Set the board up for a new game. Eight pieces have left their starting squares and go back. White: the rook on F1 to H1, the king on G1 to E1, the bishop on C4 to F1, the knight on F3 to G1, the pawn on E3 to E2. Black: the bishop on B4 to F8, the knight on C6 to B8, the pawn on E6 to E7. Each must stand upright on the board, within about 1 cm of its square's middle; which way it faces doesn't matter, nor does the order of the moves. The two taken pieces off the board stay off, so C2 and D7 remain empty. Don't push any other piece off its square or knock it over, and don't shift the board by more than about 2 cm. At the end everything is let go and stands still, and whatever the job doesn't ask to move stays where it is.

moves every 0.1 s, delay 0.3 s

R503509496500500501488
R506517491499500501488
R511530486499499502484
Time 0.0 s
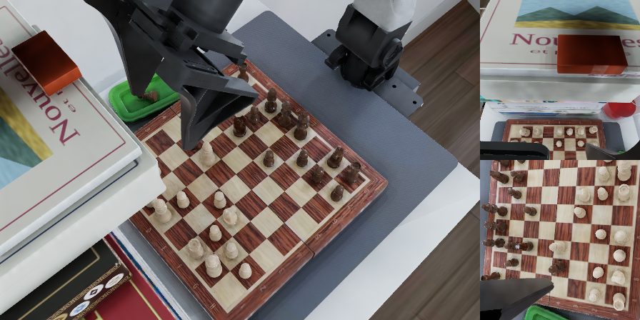C563 R481585304443565449435503576073

R513541484499500501495
R511539485499501502493
R508536483498503503495
R507533482496503505487
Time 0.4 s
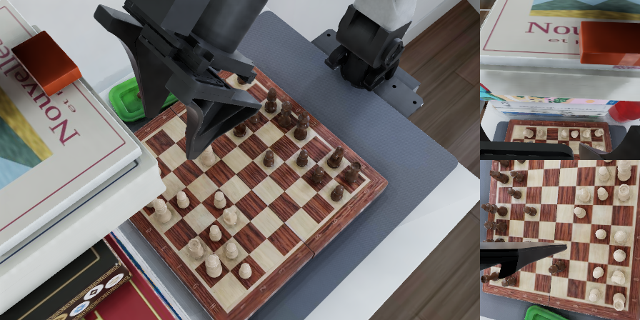C563 R485592300444564447433502574043

R507533481495503505500
R508535481496503505492
R506533482496504504486
R505529483496504504500
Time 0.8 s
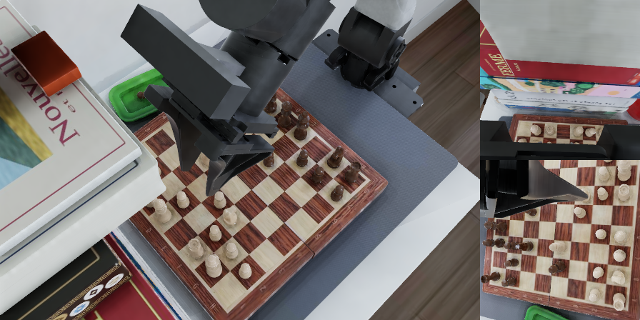C563 R489605295444562446431501573040

R503527487497504503500
R500522492498504502500
R501520494499503501500
R501519495499503501500
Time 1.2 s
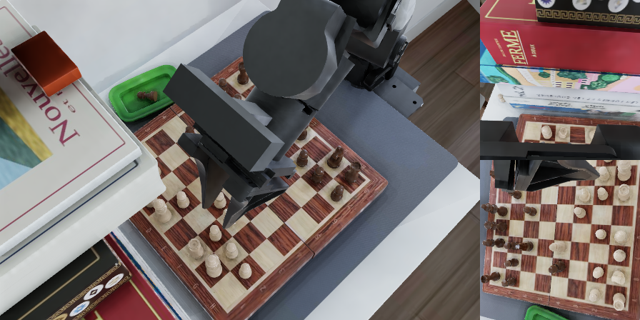C563 R493613289441558444431500573025

R503521496
R504523498
R504522499
R504521500
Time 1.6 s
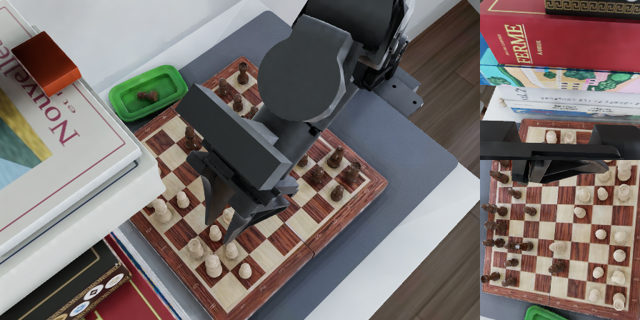C563 R493615286439555443432501573025

R504521500
R504521501502502499500
R504519502
R504517503
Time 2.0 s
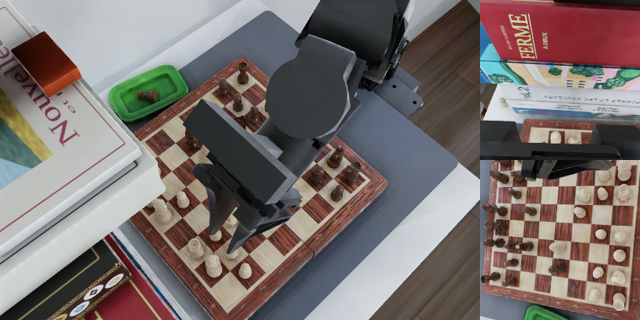C563 R493618285438554443432501574025

R502515504
R502515505503501499500
R503516506503501498500
R503516506503501498500
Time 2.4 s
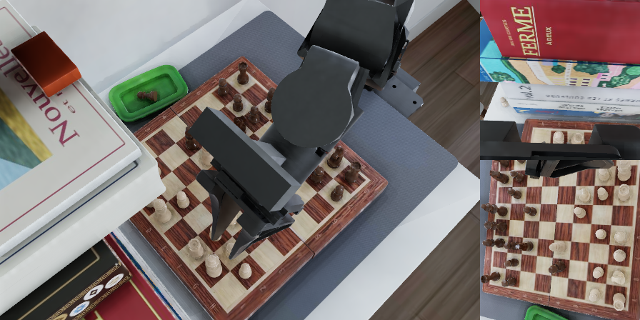C563 R494619284438553443433501574025

R503514505503501498500
R502508503
R501502501
hold
